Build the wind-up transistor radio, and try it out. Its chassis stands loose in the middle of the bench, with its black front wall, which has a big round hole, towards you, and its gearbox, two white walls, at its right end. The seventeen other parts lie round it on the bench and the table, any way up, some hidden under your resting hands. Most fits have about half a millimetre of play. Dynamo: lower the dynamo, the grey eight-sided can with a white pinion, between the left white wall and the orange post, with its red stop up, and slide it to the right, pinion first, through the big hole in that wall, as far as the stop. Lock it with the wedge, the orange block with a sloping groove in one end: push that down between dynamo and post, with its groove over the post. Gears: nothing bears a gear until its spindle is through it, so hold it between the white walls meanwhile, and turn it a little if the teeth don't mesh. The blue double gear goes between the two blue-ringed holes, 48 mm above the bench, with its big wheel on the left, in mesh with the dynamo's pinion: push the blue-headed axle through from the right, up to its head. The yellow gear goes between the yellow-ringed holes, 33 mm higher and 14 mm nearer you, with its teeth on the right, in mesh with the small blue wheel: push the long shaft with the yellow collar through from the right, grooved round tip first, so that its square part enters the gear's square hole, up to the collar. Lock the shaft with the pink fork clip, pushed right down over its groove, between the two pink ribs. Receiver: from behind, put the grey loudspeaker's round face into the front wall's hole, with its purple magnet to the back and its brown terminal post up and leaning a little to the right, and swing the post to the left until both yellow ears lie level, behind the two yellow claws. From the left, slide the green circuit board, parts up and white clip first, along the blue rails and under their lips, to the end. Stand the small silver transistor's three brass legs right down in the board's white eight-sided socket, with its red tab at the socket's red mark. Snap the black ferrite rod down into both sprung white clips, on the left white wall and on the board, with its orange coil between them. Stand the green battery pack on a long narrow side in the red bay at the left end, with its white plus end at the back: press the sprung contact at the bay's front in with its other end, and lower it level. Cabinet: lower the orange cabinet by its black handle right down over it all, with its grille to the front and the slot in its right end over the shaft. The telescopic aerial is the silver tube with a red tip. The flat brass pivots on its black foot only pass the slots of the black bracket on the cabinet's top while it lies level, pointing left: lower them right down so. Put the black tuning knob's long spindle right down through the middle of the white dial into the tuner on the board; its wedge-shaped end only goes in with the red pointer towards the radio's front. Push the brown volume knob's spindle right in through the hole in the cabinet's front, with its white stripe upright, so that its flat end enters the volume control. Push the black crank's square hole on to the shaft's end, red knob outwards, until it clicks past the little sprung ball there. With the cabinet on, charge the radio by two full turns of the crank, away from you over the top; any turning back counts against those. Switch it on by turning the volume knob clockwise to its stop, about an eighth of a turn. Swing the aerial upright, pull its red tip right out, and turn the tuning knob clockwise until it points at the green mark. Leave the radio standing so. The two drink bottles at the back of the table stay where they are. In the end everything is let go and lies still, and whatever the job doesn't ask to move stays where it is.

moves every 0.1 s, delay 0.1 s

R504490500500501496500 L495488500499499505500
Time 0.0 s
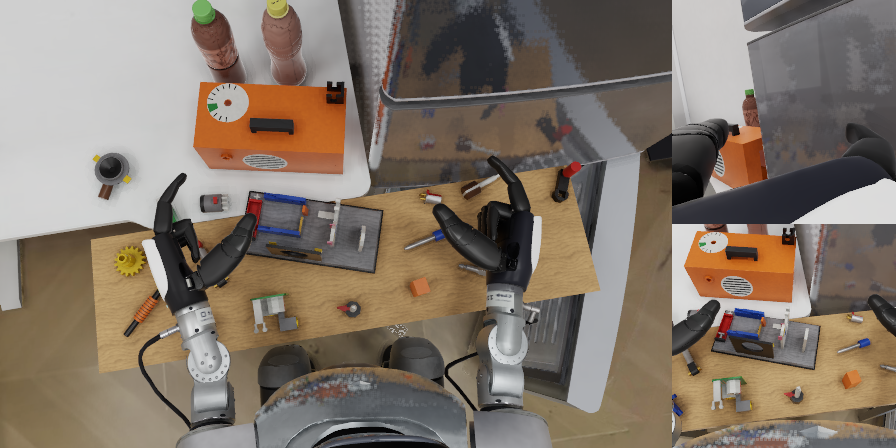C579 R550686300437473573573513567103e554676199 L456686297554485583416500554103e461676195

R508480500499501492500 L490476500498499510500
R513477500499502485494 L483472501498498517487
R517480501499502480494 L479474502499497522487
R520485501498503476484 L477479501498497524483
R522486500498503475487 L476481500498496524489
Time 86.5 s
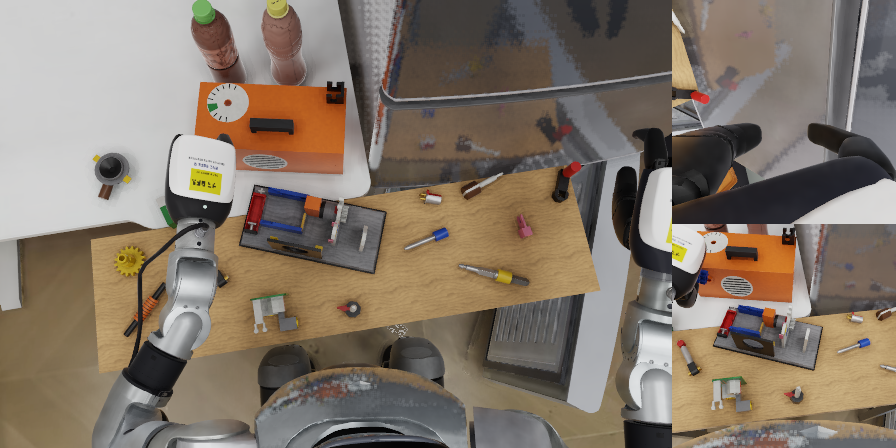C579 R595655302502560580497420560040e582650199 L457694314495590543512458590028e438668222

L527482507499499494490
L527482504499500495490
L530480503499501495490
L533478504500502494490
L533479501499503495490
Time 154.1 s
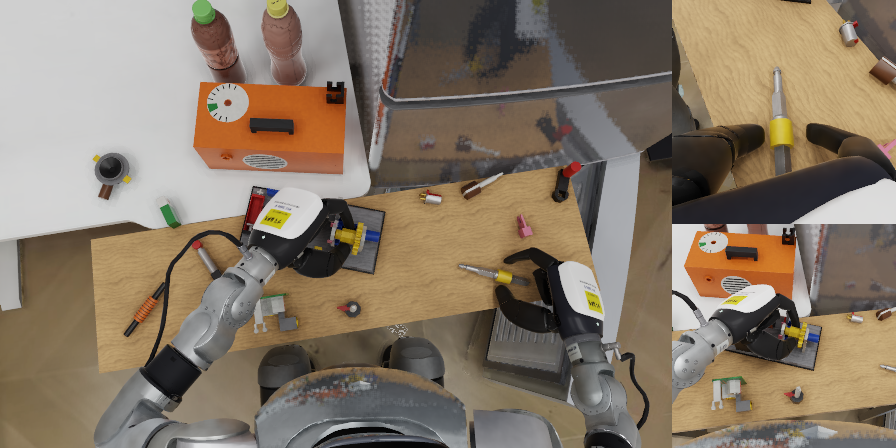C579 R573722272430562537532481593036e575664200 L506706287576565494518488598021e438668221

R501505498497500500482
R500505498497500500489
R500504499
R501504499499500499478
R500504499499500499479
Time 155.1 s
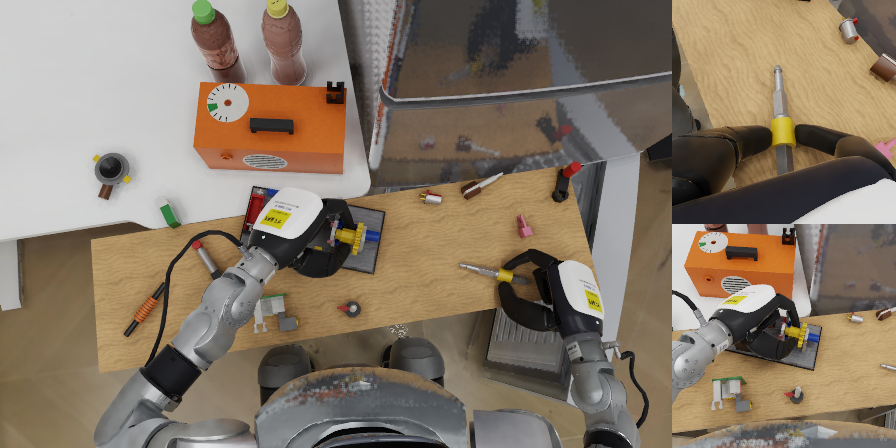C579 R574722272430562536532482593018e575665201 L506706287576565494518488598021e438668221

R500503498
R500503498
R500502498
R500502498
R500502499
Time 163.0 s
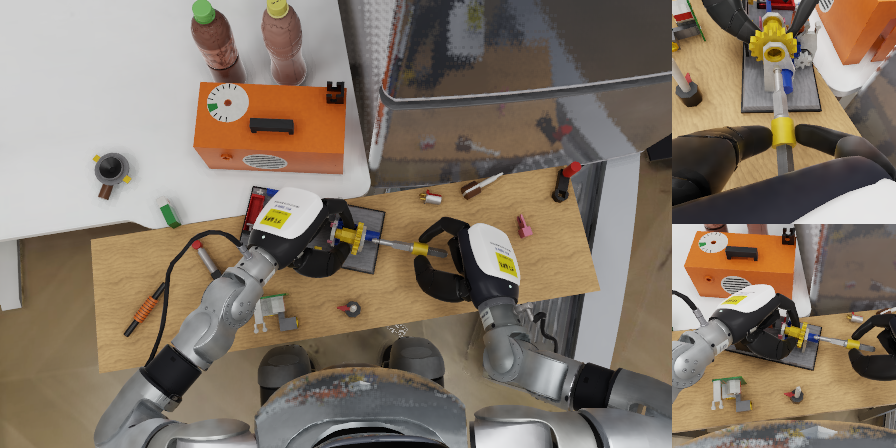C579 R534705281429563531529486595018e588644224 L506706287576565494518488598021e438668221

R496498499504500499490
hold
R498499499
R498499500
R498499499
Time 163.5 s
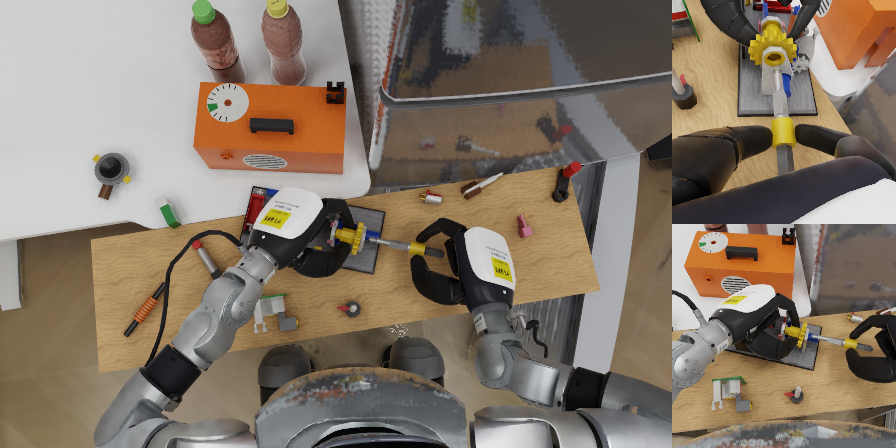C579 R534705281430563533529483594018e588646223 L506706287576565494518488598021e438668221

R498500499
hold
hold
hold
R497500501
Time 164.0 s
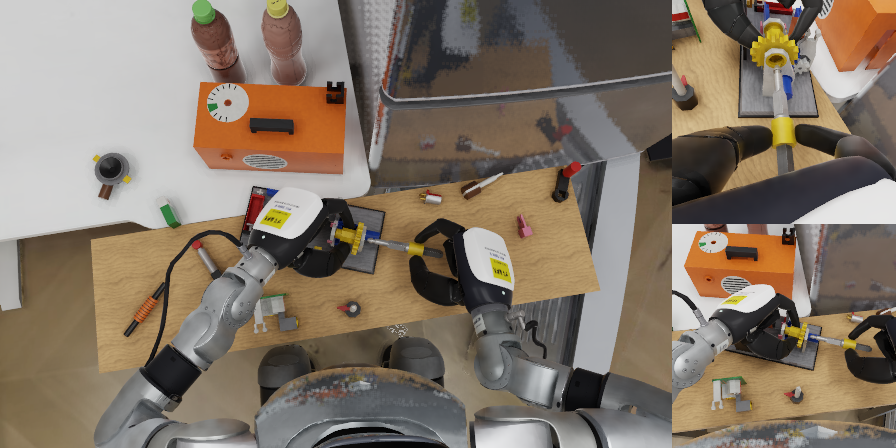C579 R533705281429562533529483594018e588647223 L506706287576565494518488598021e438668221

R494500501
R492500502
R495499501
R498500500
hold
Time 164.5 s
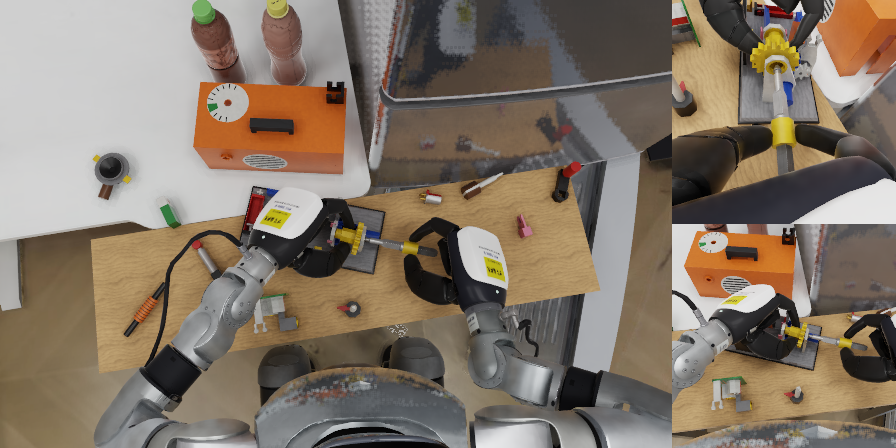C579 R531705281429562533529483594018e587649223 L506706287576565494518488598021e438668221

hold
R497500501
R494500501
R492500501
R495500500
hold
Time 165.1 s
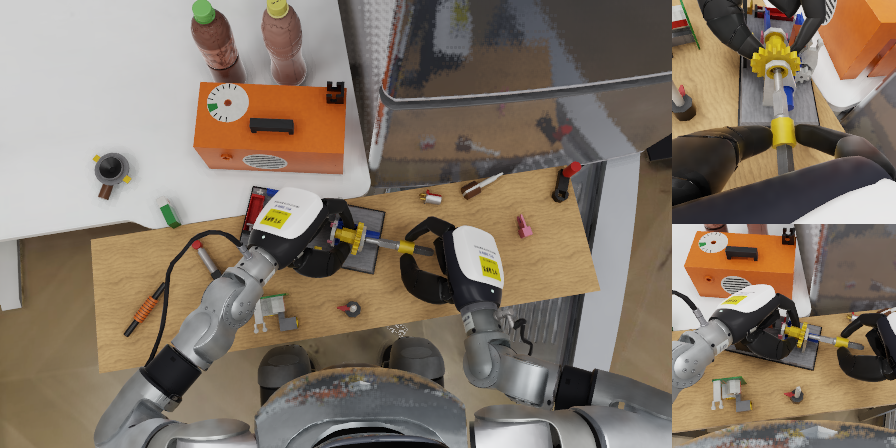C579 R529705282429562533529482594018e587650224 L506706287576565494518488598021e438668221

hold
hold
R497500501
R494500502
R492500502499501499490
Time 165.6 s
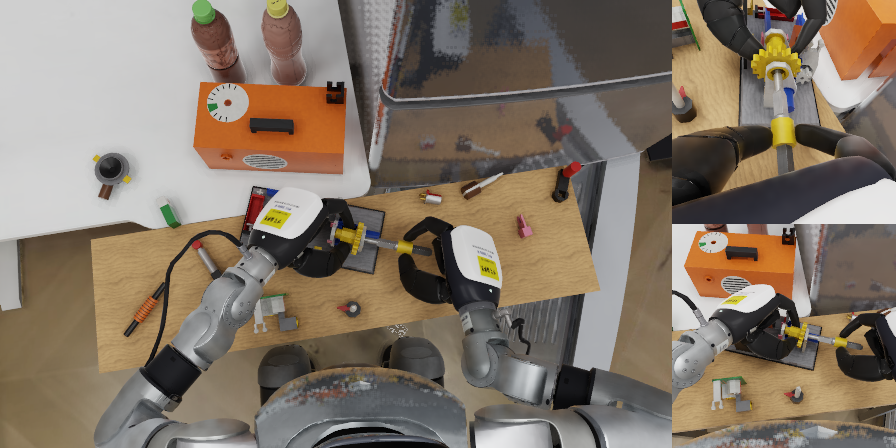C579 R528705282429562533529483594018e586652224 L506706287576565494518488598021e438668221

R495501501
R496501501
R495500502
R493501502
R496501501
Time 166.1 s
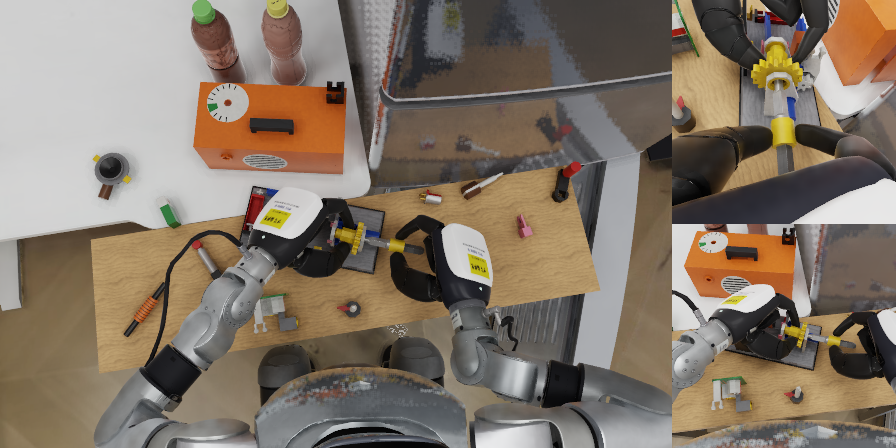C579 R525705283430563533529483594018e585655225 L506706287576565494518488598021e438668221

hold
hold
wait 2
L500500500500499501514
L500500500500499501514
L500500500501500501513
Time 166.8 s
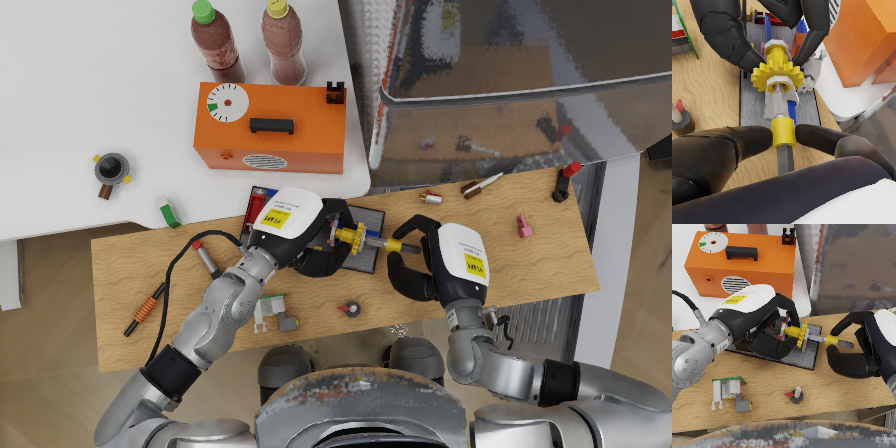C579 R525705283430563533529483594018e584656226 L506706287576565494517489598022e438668221

hold
L502499499
L503499499
L502500499
L502500499
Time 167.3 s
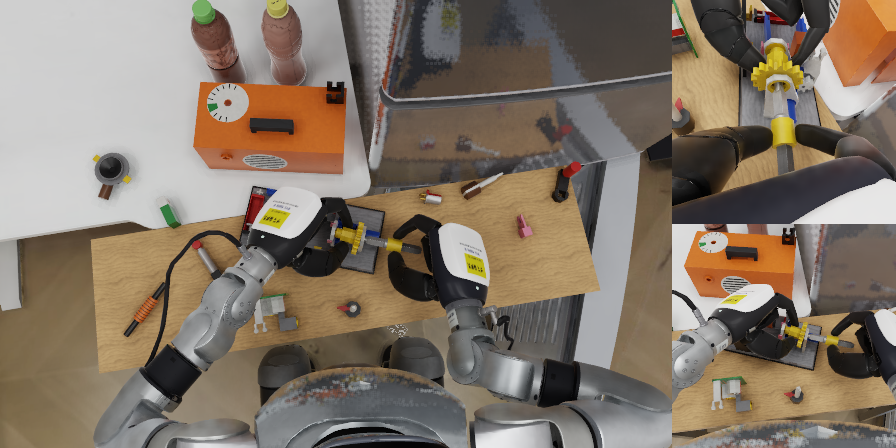C579 R525705283430563533529483594018e584656226 L505706287575566495517488598023e438668221

hold
R497500501
R494500502501500501490
R493500502
R494500502
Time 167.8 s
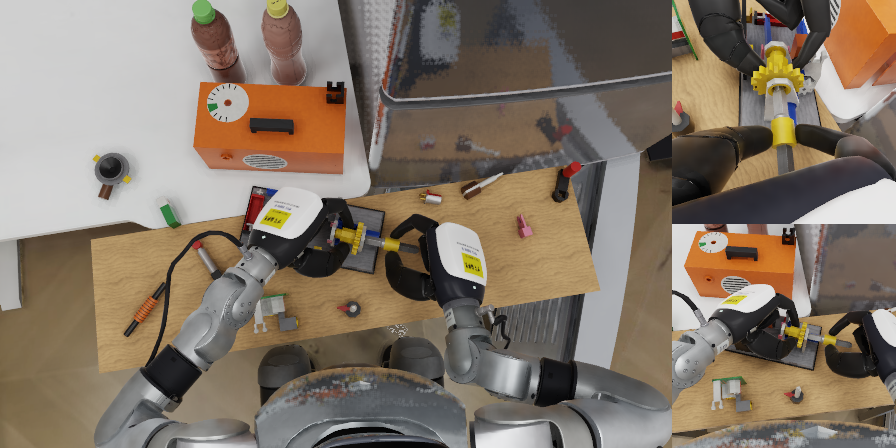C579 R523705283430563534530483594018e584657226 L506706287575565495518488598023e438668221

R496500501
R498500500
R498500500
R498500500
hold
R498500500
R498500500
hold
R498498500
R497496501501500502490
R497496502496500503490
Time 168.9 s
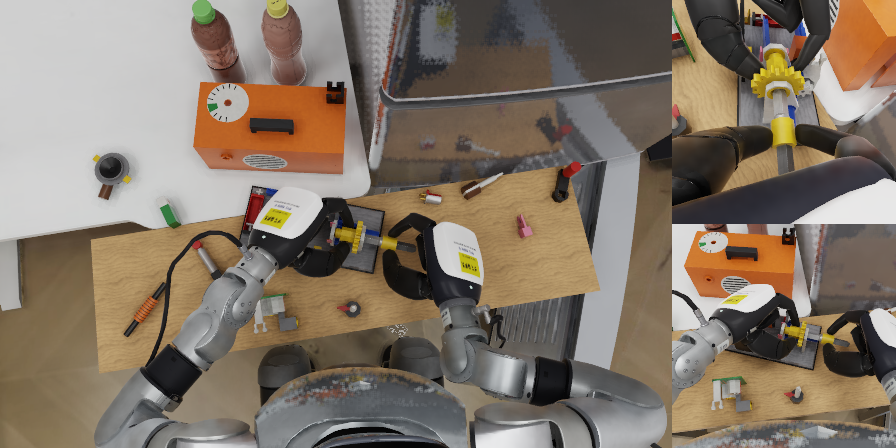C579 R523705283430563534530482594018e583658227 L506706287575565495518487598023e438668221

R498497503492500504490
R499498503491500503490
R501499502493501502490
R501500501497501501490
R501500499501500499490
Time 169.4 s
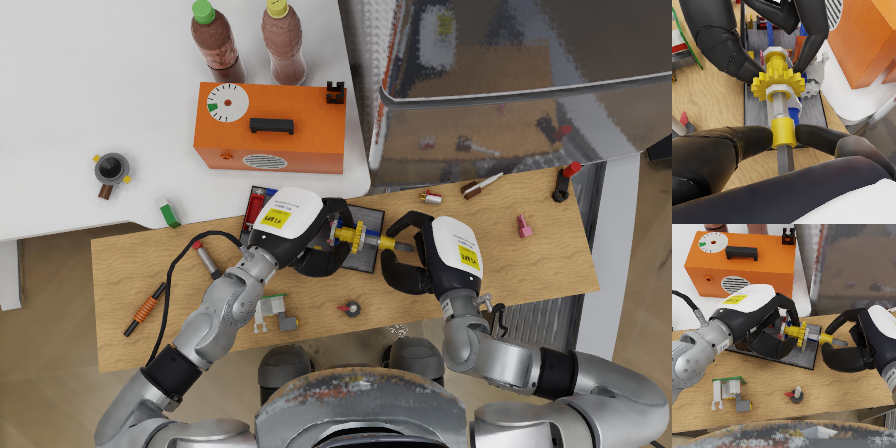C579 R522705283428564528531493595018e583658228 L506706287575565495518487598023e438668221

R501501499507500498490
R501501498511500497490
R500501498513500497490
R499501497514499496490
R499500498511499497490
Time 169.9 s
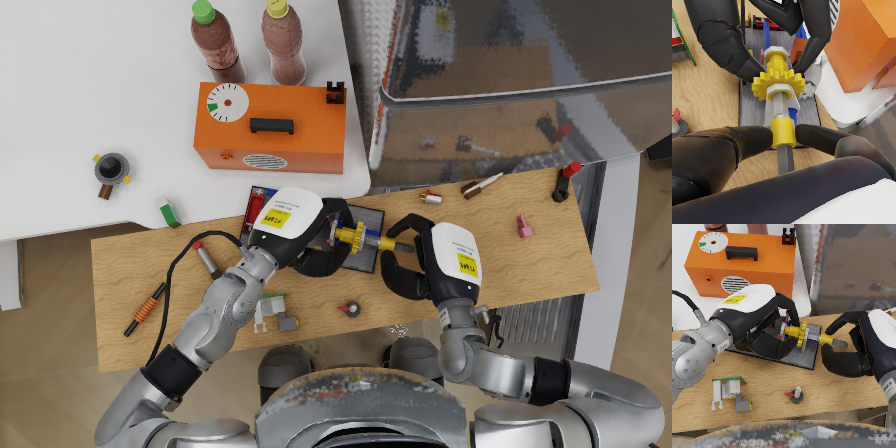C579 R522705283430561537531479593018e582659226 L506706287575565495518488598023e438668221

R499499498509499497490
R499498499503500499490
R499497500499500501490
R500498500493500502490
R501499501489500503490
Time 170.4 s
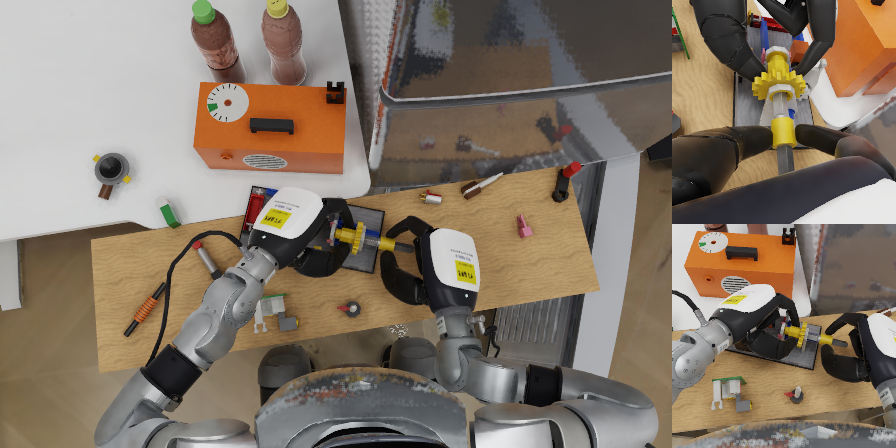C579 R522705283431561539530475592018e582660226 L506706287575565495518488598023e438668221

R501499501492500502490
R501499501496500502490e502495506
Re501497504
hold
hold
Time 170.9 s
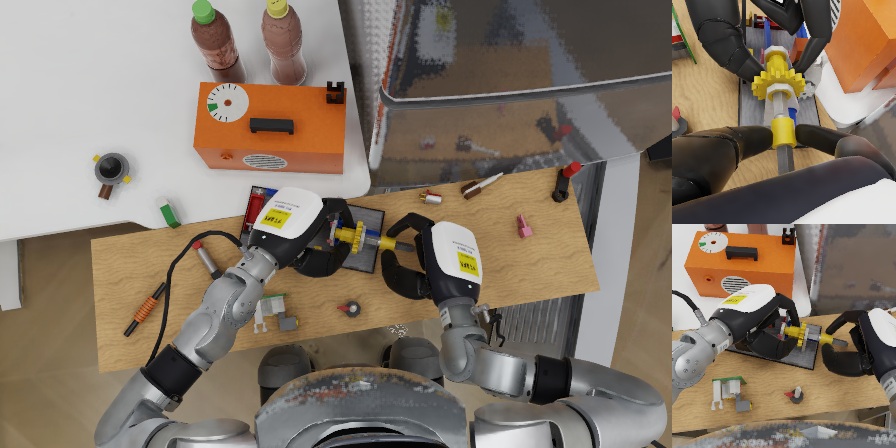C579 R522705283429562534530483594018e583658227 L506706287575565495518488598023e438668221

hold
hold
hold
hold
hold
